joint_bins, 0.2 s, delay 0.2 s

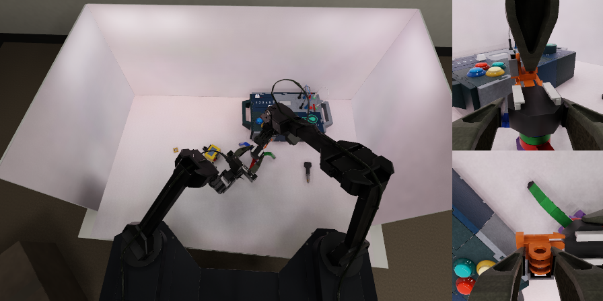R joints 24 26 2 -3 61 154, 407 -102 123, 1 -2 -100, -81 59 -2, 22. L joints -45 50 32 0 -84 2, 362 -65 86, 71 -71 3, -70 -71 -3, 54. Camera -13 37 922, 42 2 -91, 4 -100 -1

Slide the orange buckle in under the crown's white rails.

131 126 132 128 126 131 40 128 128 128 127 129 128 149
